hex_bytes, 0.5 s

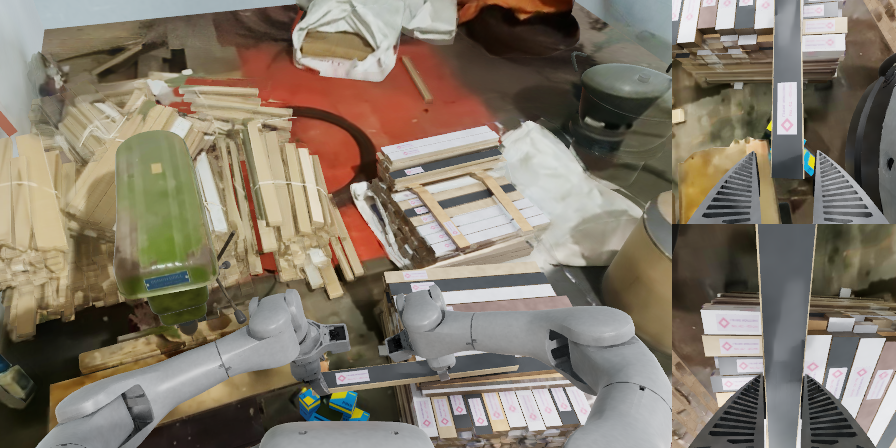R 284 1065 608, 32 93 18, -15 -14 98, 45. L 2 1039 566, 23 96 17, 15 14 -98, 68. Camera 1355, 2 70 71, 100 -3 0

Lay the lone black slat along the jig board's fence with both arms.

800800800800800800FFF7E380A8717FD7FF809700
